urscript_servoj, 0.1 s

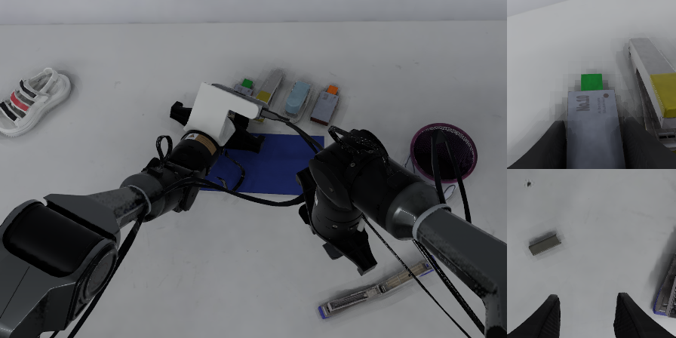R joints 36 106 -75 -1 63 95, 287 -91 77, 2 -1 -100, -86 -50 -1, 29. L joints -28 133 -76 -5 -27 1, 526 33 13, 82 -36 -45, -42 -91 -2, 31. Camera 1 8 868, 44 0 -90, -1 -100 0
servoj([0.6276, 1.8517, -1.3082, -0.0160, 1.0989, 1.6574]) # right
rq_move(170) # right
servoj([-0.4958, 2.3237, -1.3272, -0.0869, -0.4691, 0.0127]) # left
rq_move(167) # left

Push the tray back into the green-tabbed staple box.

rq_move(167) # right
servoj([-0.4943, 2.3144, -1.3211, -0.0846, -0.4629, 0.0134]) # left
rq_move(185) # left
